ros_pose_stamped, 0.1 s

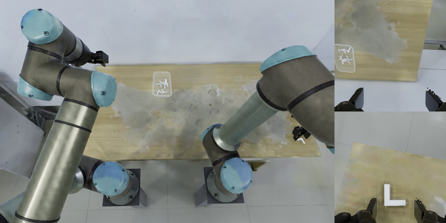R 215 -650 28, -18 -2 -98, -19 98 1, 56. L 371 293 415, 45 0 -89, -2 100 -1, 87. Camera -153 26 994, 48 -1 -88, -2 -100 0
right_pose: {position: {x: 0.2154, y: -0.6495, z: 0.0282}, orientation: {x: 0.094, y: -0.992, z: 0.002, w: 0.089}}
right_gripper: {position: 0.0555}
left_pose: {position: {x: 0.3706, y: 0.2927, z: 0.4149}, orientation: {x: -0.011, y: 0.973, z: -0.005, w: 0.232}}
left_gripper: {position: 0.0873}

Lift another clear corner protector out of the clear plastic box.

right_pose: {position: {x: 0.2163, y: -0.6498, z: 0.0431}, orientation: {x: 0.094, y: -0.992, z: 0.003, w: 0.089}}
right_gripper: {position: 0.0560}
